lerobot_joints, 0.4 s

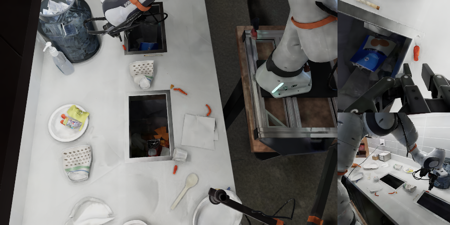R joints 2 34 -19 -106 16 137 40, 621 -168 57, 0 1 -100, 91 41 0, 23. Camera 431 499 904, 0 -36 -93, -100 0 0
{"j1.pos": 2.4, "j2.pos": 33.6, "j3.pos": -18.9, "j4.pos": -105.5, "j5.pos": 15.9, "j6.pos": 137.4, "j7.pos": 40.1, "grip.pos": 27}

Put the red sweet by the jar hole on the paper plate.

{"j1.pos": 3.6, "j2.pos": 32.2, "j3.pos": -18.9, "j4.pos": -106.3, "j5.pos": 15.2, "j6.pos": 136.9, "j7.pos": 40.6, "grip.pos": 26}
